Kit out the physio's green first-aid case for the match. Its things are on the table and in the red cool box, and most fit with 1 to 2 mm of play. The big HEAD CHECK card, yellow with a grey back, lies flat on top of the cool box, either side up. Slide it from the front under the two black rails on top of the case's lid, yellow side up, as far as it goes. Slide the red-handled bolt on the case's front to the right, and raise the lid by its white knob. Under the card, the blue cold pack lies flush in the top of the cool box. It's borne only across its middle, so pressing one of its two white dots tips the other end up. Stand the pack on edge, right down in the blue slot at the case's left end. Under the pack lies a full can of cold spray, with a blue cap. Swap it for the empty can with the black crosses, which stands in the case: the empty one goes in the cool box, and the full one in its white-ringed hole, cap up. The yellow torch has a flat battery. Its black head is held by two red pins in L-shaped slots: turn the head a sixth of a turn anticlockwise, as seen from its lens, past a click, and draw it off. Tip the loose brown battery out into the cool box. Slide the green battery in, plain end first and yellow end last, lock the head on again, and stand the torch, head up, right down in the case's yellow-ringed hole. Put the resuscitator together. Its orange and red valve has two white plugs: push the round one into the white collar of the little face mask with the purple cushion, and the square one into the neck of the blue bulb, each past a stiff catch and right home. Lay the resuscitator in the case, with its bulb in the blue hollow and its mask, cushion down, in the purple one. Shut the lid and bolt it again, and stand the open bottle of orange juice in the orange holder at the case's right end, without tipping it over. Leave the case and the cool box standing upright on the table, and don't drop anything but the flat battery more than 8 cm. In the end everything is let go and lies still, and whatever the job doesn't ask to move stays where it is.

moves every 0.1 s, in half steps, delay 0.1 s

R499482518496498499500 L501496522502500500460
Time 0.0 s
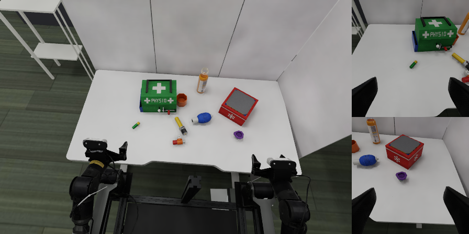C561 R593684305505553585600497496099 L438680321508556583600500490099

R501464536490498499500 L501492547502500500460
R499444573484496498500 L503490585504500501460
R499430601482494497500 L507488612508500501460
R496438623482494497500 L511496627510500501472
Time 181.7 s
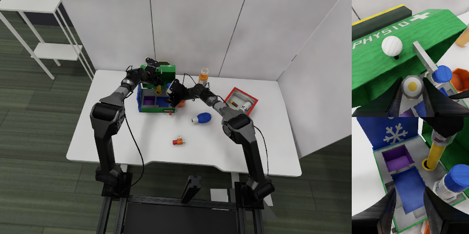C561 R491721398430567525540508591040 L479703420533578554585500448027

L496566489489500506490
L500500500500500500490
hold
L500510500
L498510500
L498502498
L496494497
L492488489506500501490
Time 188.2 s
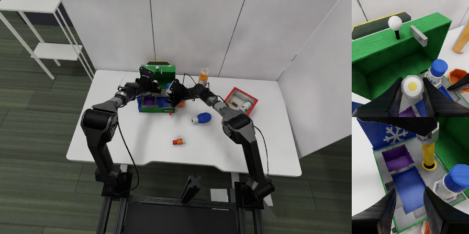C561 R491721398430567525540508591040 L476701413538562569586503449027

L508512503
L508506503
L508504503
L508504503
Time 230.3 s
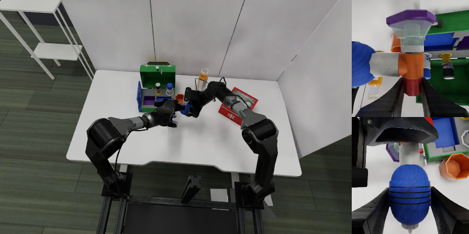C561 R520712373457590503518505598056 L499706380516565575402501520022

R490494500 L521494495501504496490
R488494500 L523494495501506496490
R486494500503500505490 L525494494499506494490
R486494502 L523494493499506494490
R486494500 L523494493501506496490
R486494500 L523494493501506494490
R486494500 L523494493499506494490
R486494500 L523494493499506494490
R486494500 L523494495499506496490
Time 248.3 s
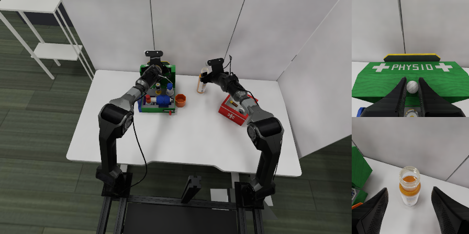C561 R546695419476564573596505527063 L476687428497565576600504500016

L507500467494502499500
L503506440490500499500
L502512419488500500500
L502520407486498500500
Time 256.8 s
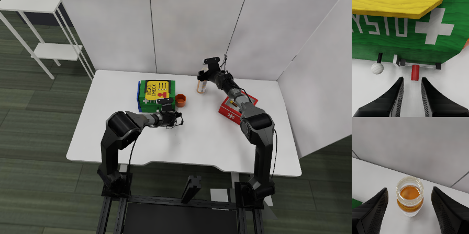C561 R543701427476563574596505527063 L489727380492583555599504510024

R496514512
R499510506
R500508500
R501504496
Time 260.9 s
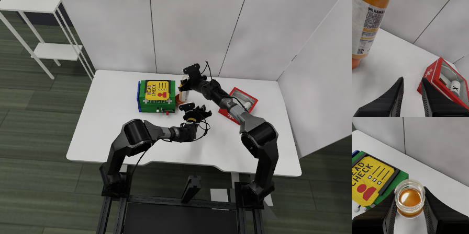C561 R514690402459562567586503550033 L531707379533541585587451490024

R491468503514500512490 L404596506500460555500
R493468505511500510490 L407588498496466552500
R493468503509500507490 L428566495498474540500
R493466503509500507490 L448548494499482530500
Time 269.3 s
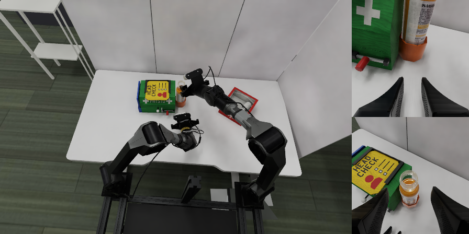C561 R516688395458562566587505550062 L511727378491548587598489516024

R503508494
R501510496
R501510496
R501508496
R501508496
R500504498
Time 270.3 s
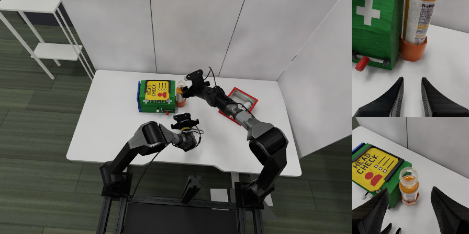C561 R517689394459563565586504550062 L511727378491548587598489516024

hold
hold
hold
hold
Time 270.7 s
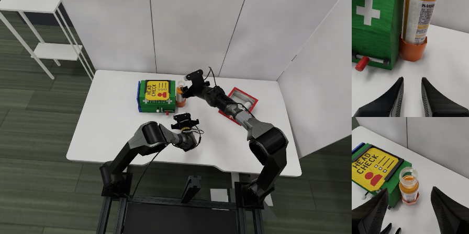C561 R517689394459564565586504550062 L511727378491548587598489516024

hold
hold
hold
hold
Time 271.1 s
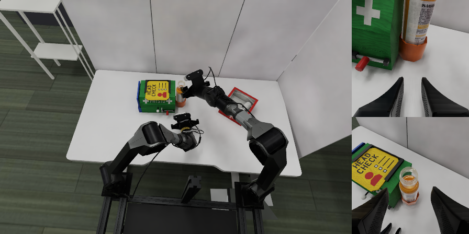C561 R517689394459564565586504550062 L511727378491548587598489516024

hold
hold
hold
hold
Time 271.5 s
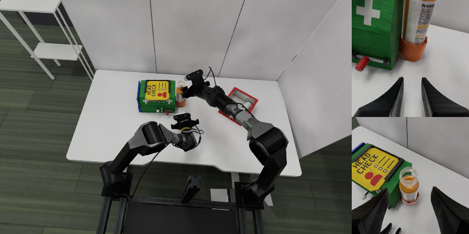C561 R517689394459564565586504550062 L511727378491548587598489516024

done
